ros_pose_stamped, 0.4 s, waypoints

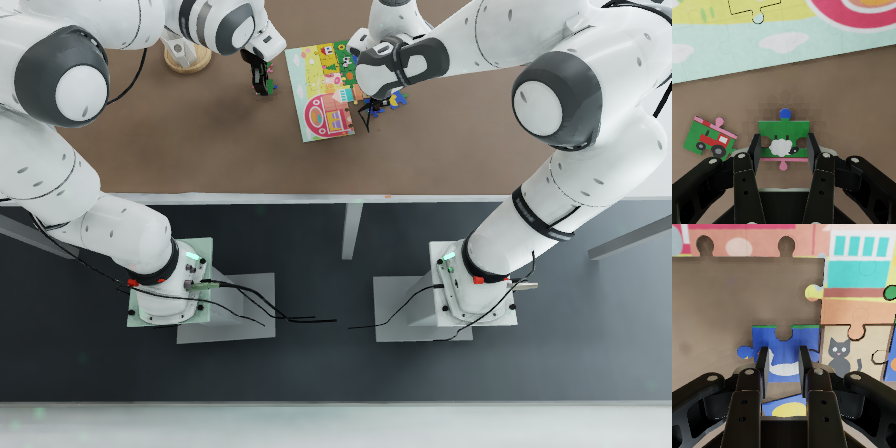R 422 -149 14, 1 0 -100, 98 19 2, 26. L 466 157 34, 0 0 -100, -100 -3 0, 49. Camera -250 -27 913, 33 -1 -94, 0 -100 1
right_pose: {position: {x: 0.4221, y: -0.1493, z: 0.0137}, orientation: {x: 0.635, y: 0.772, z: 0.006, w: 0.004}}
right_gripper: {position: 0.0258}
left_pose: {position: {x: 0.4659, y: 0.1573, z: 0.0336}, orientation: {x: 0.719, y: -0.695, z: -0.001, w: 0.002}}
left_gripper: {position: 0.0495}

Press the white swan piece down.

right_pose: {position: {x: 0.4241, y: -0.1480, z: 0.0325}, orientation: {x: 0.632, y: 0.775, z: 0.002, w: -0.001}}
right_gripper: {position: 0.0261}
left_pose: {position: {x: 0.4567, y: 0.1205, z: 0.0417}, orientation: {x: 0.729, y: -0.684, z: 0.026, w: 0.002}}
left_gripper: {position: 0.0394}
